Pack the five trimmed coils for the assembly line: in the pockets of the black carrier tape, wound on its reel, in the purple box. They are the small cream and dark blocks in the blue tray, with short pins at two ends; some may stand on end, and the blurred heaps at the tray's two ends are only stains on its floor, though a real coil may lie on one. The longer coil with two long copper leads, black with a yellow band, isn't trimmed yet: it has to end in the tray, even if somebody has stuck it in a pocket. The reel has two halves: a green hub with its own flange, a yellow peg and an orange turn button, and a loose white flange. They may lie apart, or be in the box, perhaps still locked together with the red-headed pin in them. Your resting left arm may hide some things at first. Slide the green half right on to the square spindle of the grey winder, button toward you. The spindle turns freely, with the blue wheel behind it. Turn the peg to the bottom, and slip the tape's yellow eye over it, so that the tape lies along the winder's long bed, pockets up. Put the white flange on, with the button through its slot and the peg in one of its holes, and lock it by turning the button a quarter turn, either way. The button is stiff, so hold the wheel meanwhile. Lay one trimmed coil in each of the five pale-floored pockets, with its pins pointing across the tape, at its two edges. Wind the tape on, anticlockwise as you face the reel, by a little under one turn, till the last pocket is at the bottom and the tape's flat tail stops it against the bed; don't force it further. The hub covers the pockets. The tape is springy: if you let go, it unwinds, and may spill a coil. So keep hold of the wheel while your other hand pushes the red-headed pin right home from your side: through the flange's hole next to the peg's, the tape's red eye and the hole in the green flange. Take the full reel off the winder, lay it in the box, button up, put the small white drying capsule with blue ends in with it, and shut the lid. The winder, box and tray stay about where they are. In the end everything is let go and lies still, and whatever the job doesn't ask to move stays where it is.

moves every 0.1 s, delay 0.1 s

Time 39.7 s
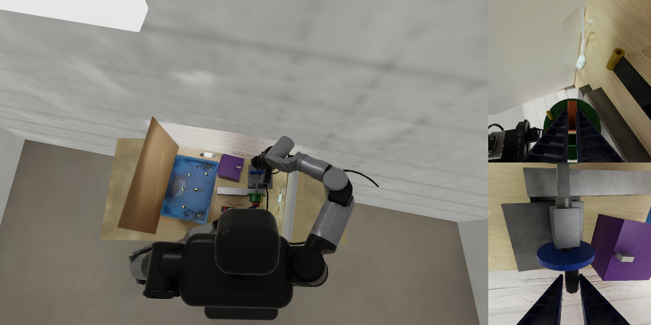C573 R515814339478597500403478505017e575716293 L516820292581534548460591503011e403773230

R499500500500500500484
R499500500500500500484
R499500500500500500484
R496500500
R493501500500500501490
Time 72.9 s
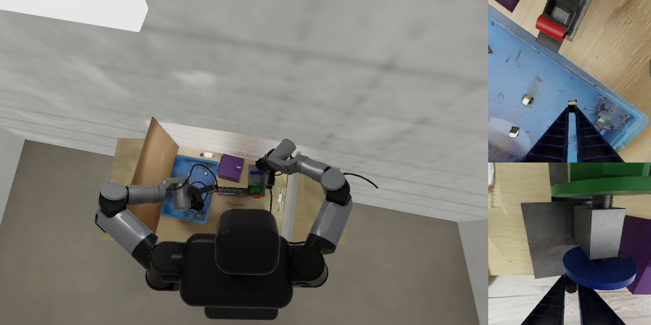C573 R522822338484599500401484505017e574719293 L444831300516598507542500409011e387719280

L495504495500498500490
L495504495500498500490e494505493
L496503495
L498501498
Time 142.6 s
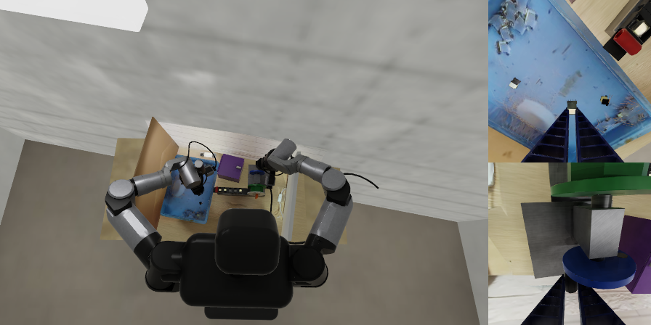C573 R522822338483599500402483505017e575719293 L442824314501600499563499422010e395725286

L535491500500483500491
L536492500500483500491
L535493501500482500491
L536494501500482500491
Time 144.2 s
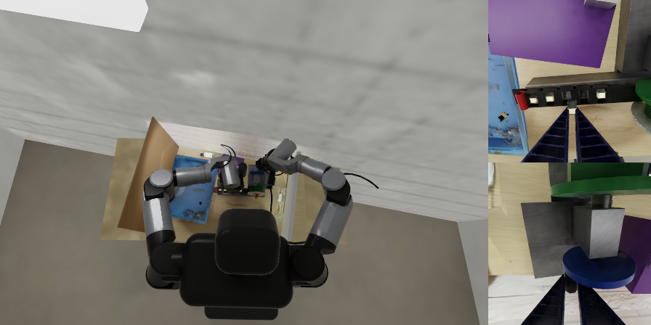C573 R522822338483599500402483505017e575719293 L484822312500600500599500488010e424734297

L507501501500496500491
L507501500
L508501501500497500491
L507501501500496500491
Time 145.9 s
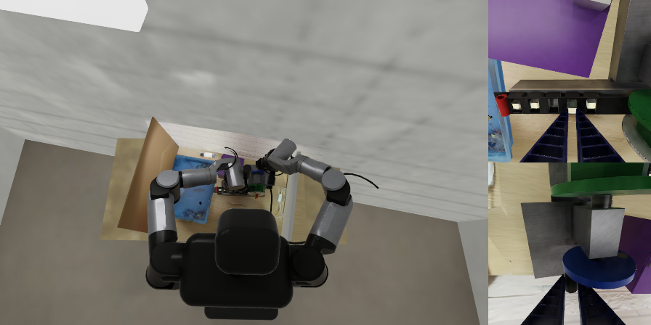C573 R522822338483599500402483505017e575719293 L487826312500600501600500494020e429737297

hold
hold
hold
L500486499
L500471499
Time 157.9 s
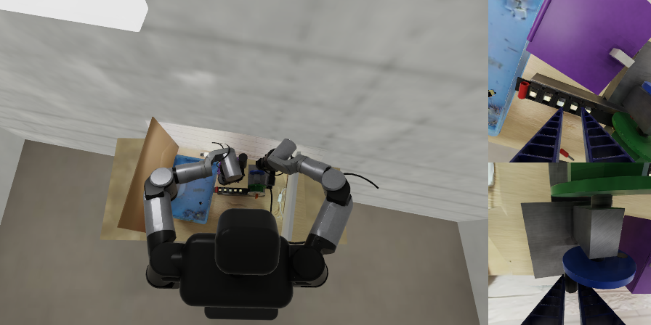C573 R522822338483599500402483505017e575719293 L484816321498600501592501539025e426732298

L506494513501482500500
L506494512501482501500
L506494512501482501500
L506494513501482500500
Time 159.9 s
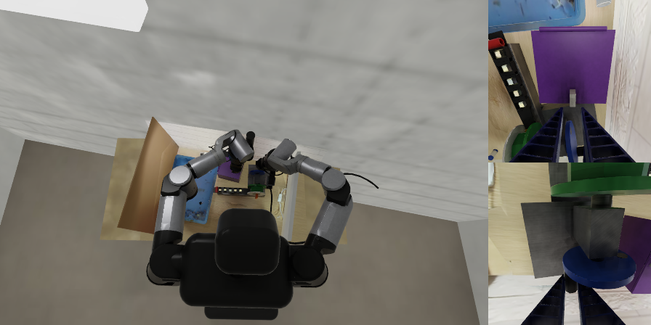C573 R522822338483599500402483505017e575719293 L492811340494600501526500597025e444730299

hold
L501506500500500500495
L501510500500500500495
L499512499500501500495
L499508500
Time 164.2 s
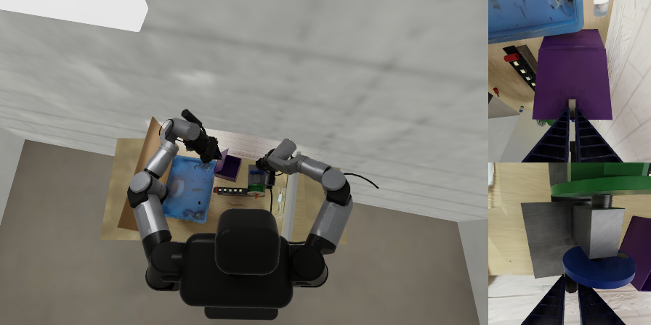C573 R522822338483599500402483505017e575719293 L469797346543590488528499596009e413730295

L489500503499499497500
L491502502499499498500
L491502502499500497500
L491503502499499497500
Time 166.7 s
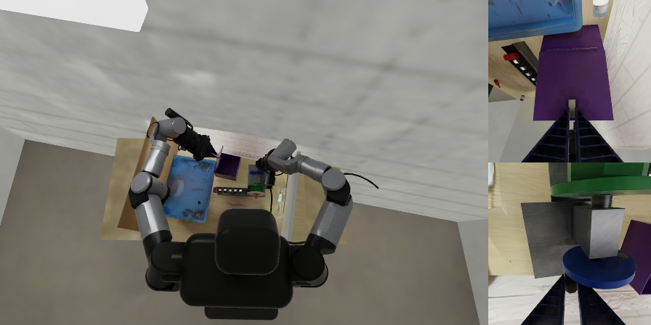C573 R522822338483599500402483505017e575719293 L466796347554583486527499596009e415731296

L506500497500503498500
L506500497499503497500
L506499497499503497500
L503499499
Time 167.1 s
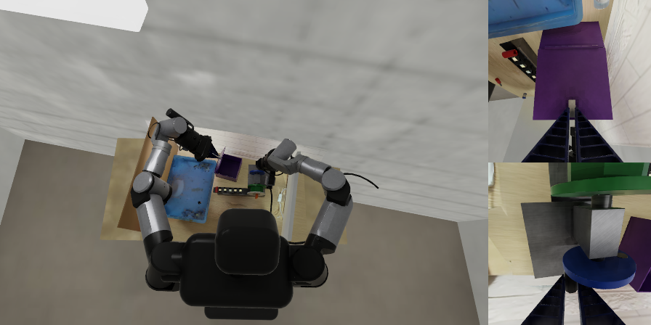C573 R522822338483599500402483505017e575719293 L468796346557581483530499595009e416732296

hold
hold
hold
hold
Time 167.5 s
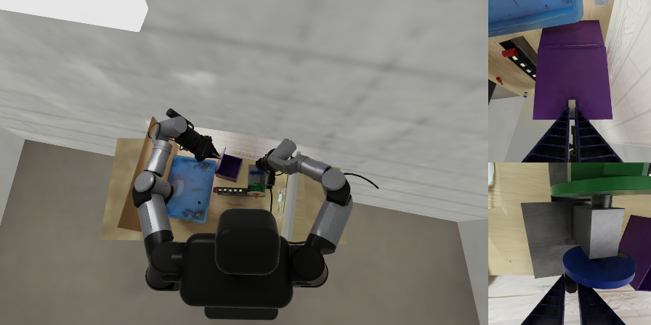C573 R522822338483599500402483505017e575719293 L468796346557580483531499595009e417732296

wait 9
L500500500500500500491
L500500500500500500491
L500500500500500500492
hold
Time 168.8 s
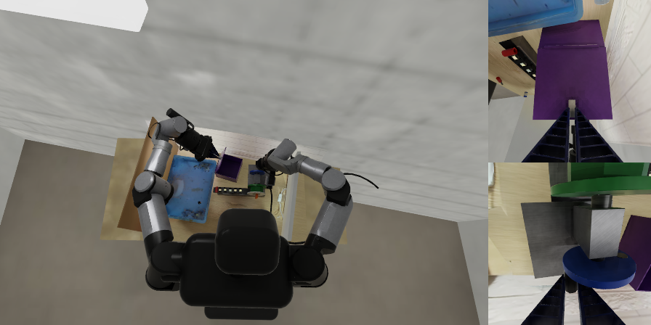C573 R522822338483599500402483505017e575719293 L468796346557580483531499595009e417732296

hold
L500500500500500500509
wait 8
L497501501
L493501501
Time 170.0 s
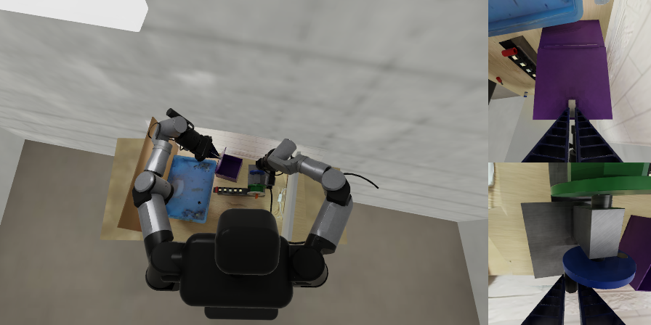C573 R522822338483599500402483505017e575719293 L468796346557580483531498595009e417731296

L490500502500499501500
L488500503
L486501504
L487502504
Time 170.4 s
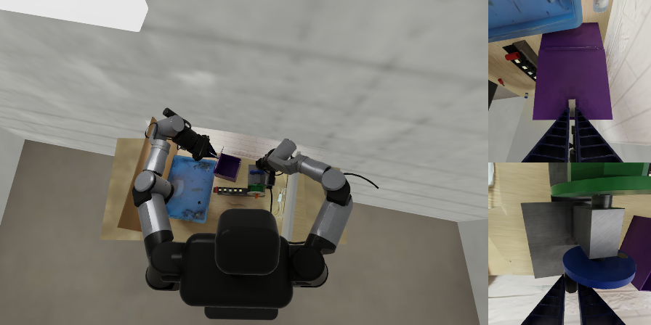C573 R522822338483599500402483505017e575719293 L464796347557580483531498595009e418730297

L491502502
L492503502
L492503502500500502500
L491503502
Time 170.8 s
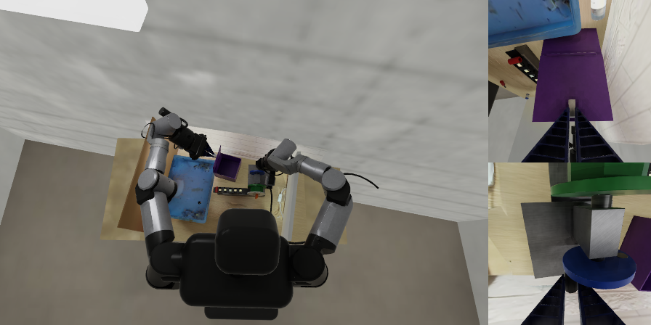C573 R522822338483599500402483505017e575719293 L462796349557581483531498595009e422729298

L491504501
L492504501
L492504501
L493504501
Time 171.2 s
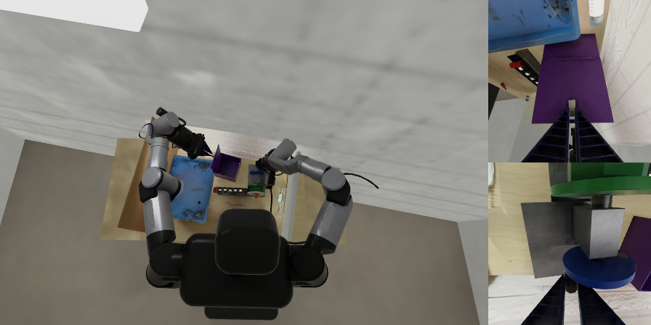C573 R522822338483599500402483505017e575719293 L459797349556581484530498595009e425727299

L495504500
L497503500
L497503499
L497503499
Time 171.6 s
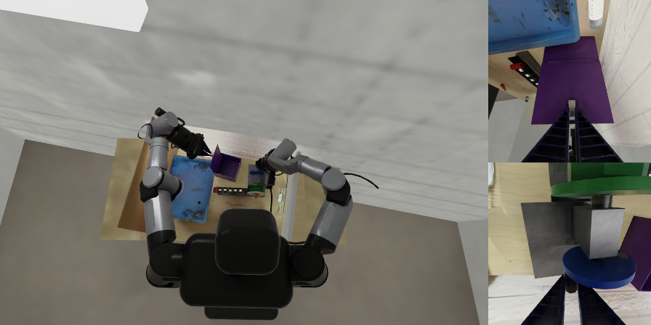C573 R522822338483599500402483505017e575719293 L459797350556581484530497595009e426727300

L498503499
L498503499
L498503499
L498502499
L498502499500500501490
L498501499
L500501498500500500492
L503501497500499499492
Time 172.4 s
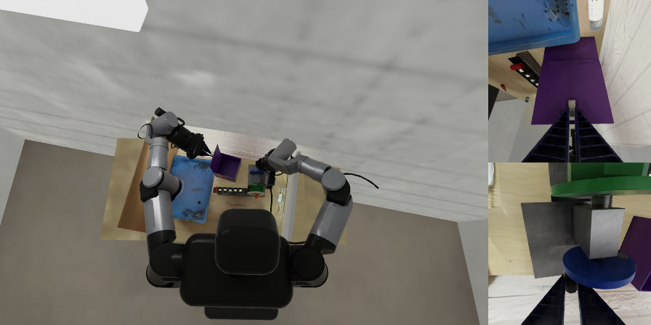C573 R522822338483599500402483505017e575719293 L459797349556581484530498595009e424727299

L505501497500499498492
L506501497500499497492
L506501497e475511490
L506501496500500498492e484508493
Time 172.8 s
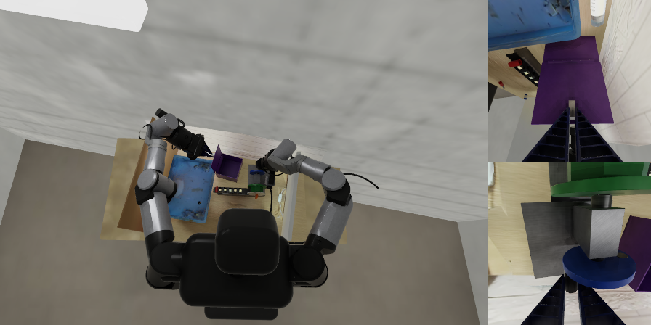C573 R522822338483599500402483505017e575719293 L461797349559579485529497596009e420729298

L504501497
L500500499
hold
hold
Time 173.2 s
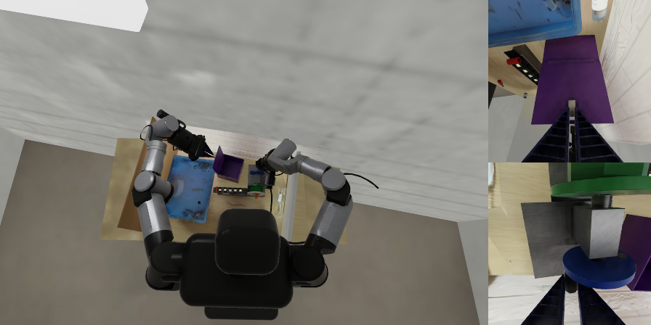C573 R522822338483599500402483505017e575719293 L461797348559579485529497596009e418731297

hold
hold
L500500500500500500520
L500500500500500500520
L500500500500500499515
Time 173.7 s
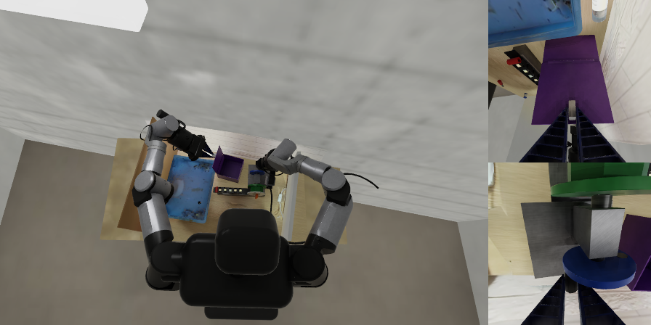C573 R522822338483599500402483505017e575719293 L461797348559579485529497596026e417731297

hold
L488496504502499507500e485495496
L475493508505500515500e477488495
L472493497506501516500
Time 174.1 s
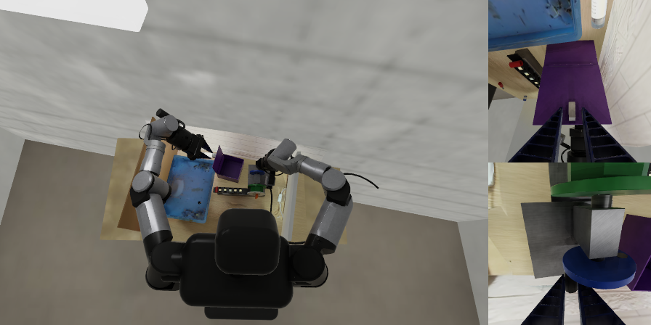C573 R522822338483599500402483505017e575719293 L455796350551585488528497596027e412729295

L478493486504501514500
L486501472500504509500
L497506466498506504500
L499510463497506503500
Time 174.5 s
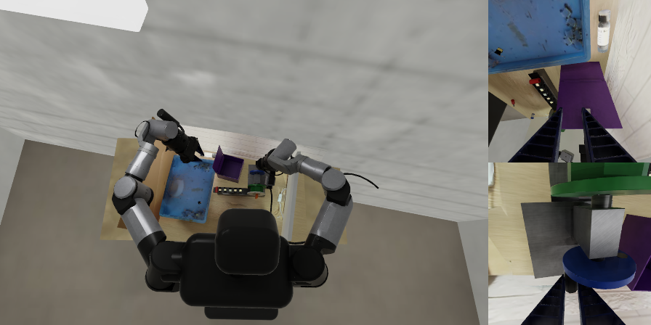C573 R522822338483599500402483505017e575719293 L449796341538591488531500595027e400727290

L502511464497505502500
L506512465497505502500
L507513464497505502500
L505508477498504501500
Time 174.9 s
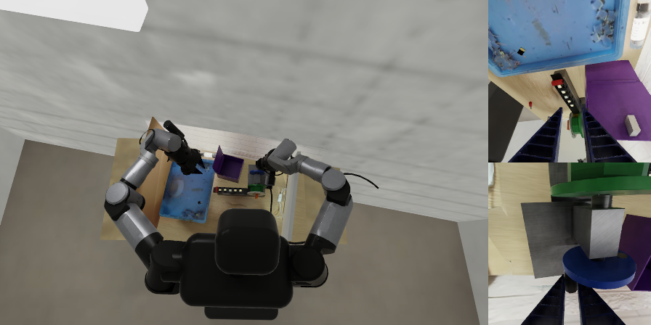C573 R522822338483599500402483505017e575719293 L450800327534592482537505593027e394728285

L507509478499503501500
L512511474499504502500
L515514467498505502500
L511509478499503501500
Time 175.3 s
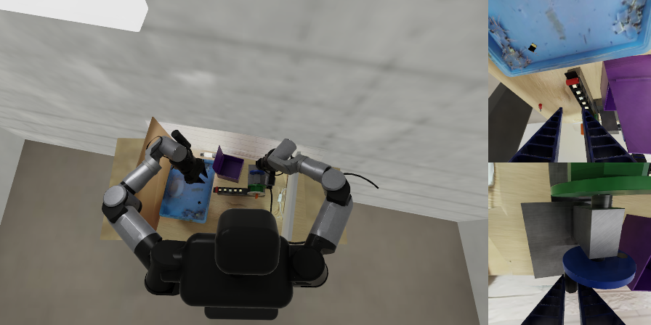C573 R522822338483599500402483505017e575719293 L454805317531593478542507591027e392730283

L512509479500503502500
L516512477500504502500
L521514470499505502500
L514509480500503501500
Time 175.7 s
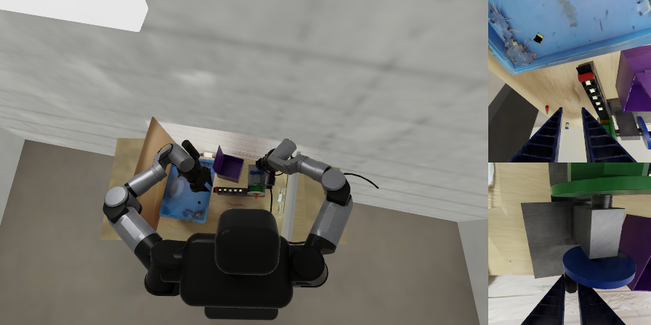C573 R522822338483599500402483505017e575719293 L460810308527594477545509589027e392732282

L516509481500504501500
L519512478501504502500
L524514472501505501500
L515508481501503501500
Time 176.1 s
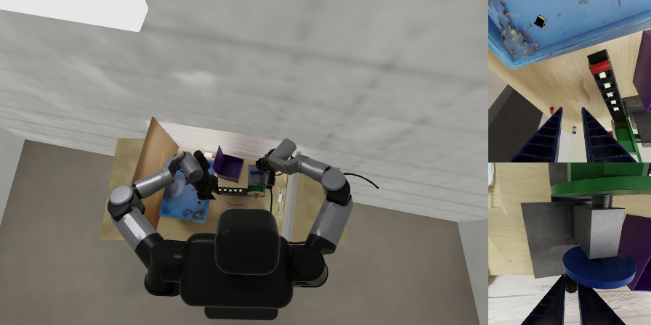C573 R522822338483599500402483505017e575719293 L467814300523595477550508586027e395736283

L516509480501503501500
L520511478502504502500
L525513472502505501500
L516508482501503501500
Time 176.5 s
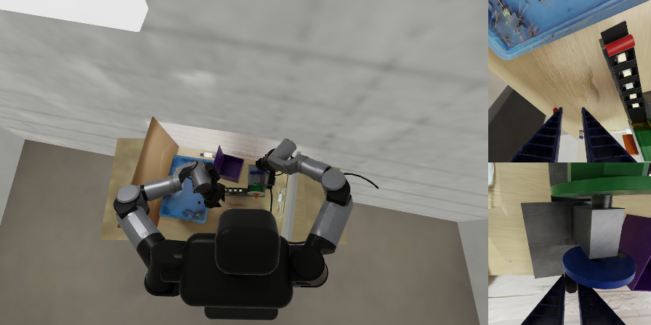C573 R522822338483599500402483505017e575719293 L474819291520596479553507584027e398739284

L516508481501503501500e511505506
L519511478503504502500
L524512471503506502500
L515508481502504501500
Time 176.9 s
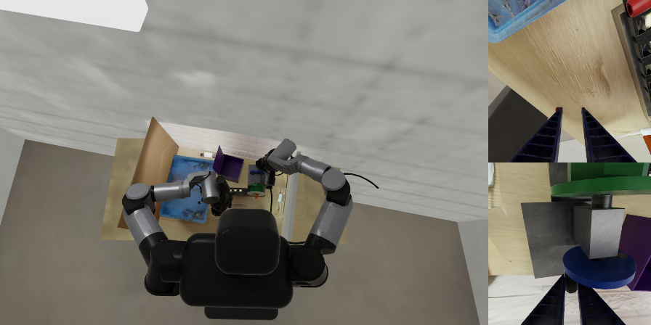C573 R522822338483599500402483505017e575719293 L481823283516597482557506582027e404743286

L515508481503503501500
L518511478504502502500
L521511469503504502500
L513508480503502502500
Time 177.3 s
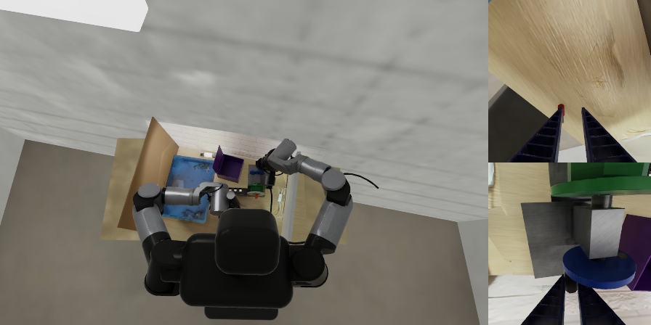C573 R522822338483599500402483505017e575719293 L488827275513598487560503580027e412748286

L511506482502501501500
L510507484502500501500
L510506483502500501500
L507505487
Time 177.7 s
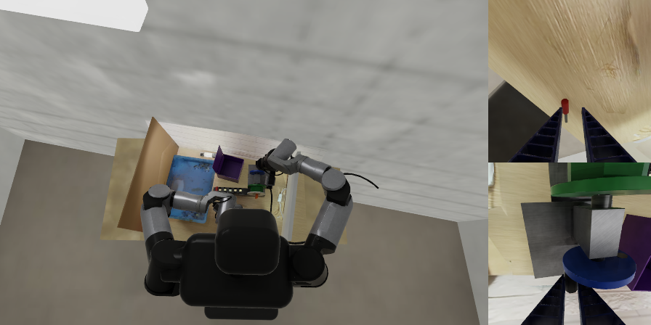C573 R522822338483599500402483505017e575719293 L492830269511599491560501580027e418753286

L506503488501500501500
L504503491
L505502492
L503502494501500500500
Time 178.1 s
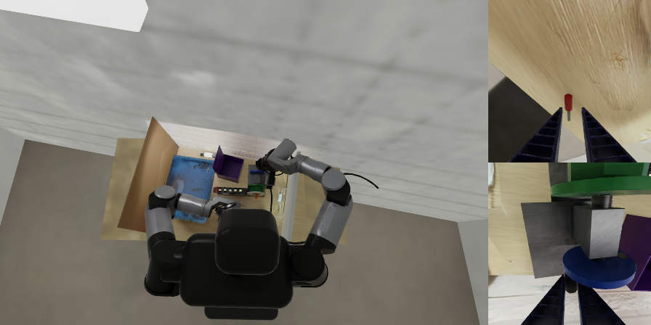C573 R522822338483599500402483505017e575719293 L494831266510599492560500580027e421755285

L503502494
L503502493500500501500
L503502494
L502502496
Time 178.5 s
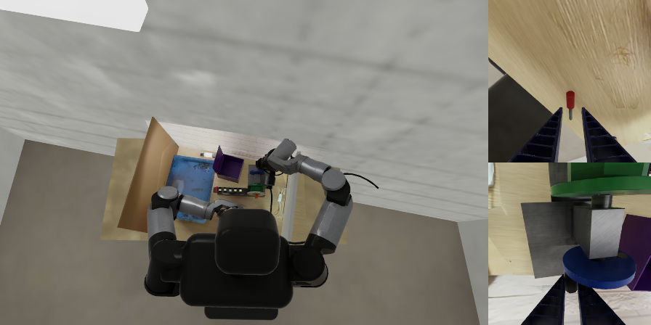C573 R522822338483599500402483505017e575719293 L496832264510599493560500580027e423756285

L500501498
hold
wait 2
L499507499
L499515500
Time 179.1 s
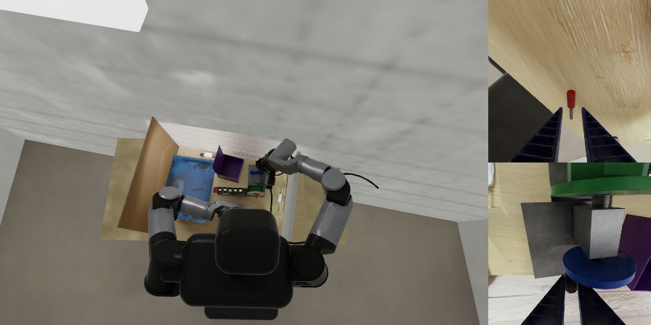C573 R522822338483599500402483505017e575719293 L496833263510599493560499580027e424757284

L499518499
L500517499
L500510499500500500472
L500503500501500500472
